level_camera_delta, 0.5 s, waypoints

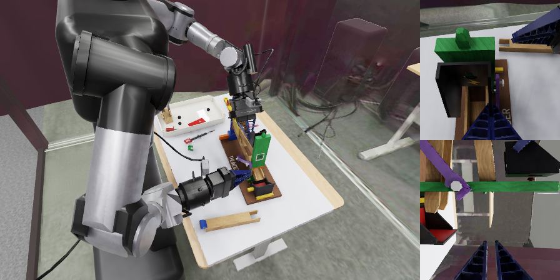R 125 662 480, 86 9 50, 7 -100 6, 12. L 141 627 611, 20 69 -69, -96 1 -26, 3. Camera 821, 0 72 69, 100 0 0

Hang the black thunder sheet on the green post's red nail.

R500500500 L504500494502501499497
